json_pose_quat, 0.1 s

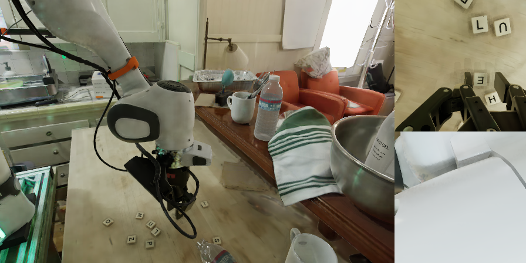R 423 -192 29, -1 -1 -100, -29 96 -1, 35. Camera 281 -592 493, 40 79 -46, 90 -43 3
{"arm": {"position": [0.423, -0.192, 0.029], "rotation": [0.005, 0.145, -0.989, 0.006], "gripper": 0.035}}

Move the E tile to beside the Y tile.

{"arm": {"position": [0.430, -0.190, 0.028], "rotation": [0.002, 0.139, -0.990, 0.000]}}
